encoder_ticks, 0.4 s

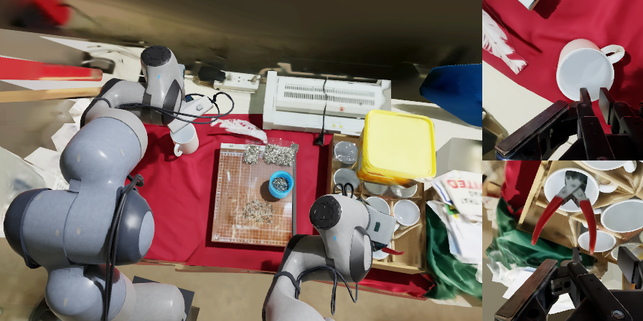R joints -35 -48 51 -169 -3 145 65, 363 -304 211, 24 -56 -79, 83 54 -13, 44. L joints 18 8 -10 -126 2 135 -47, 546 330 163, 2 0 -100, -80 60 -1, 17. Camera 70 6 1212, 35 9 -93, 25 -97 0
1654,1506,2626,126,2012,3699,2793,44,2249,2137,1938,619,2074,3581,1518,17

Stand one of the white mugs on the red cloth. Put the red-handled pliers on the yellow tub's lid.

1618,1524,2652,140,2009,3711,2812,44,2249,2160,1940,648,2079,3562,1495,16
